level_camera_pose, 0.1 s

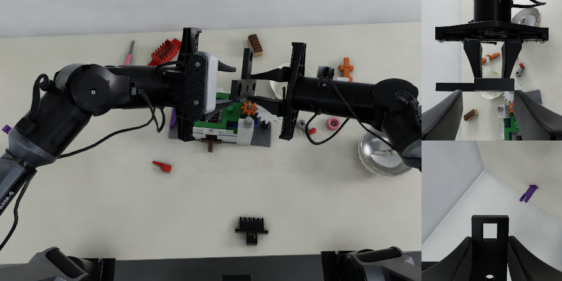R 70 506 323, -86 34 38, -10 61 -78, 32. L 13 446 288, 78 53 34, -9 62 -78, 47. Camera 830, -2 92 40, 100 2 0
R517627331414534538490561422032 L503612322578553534491562422047

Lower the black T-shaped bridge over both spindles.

R517627331414534538490561422000 L505614323577554534491561421046
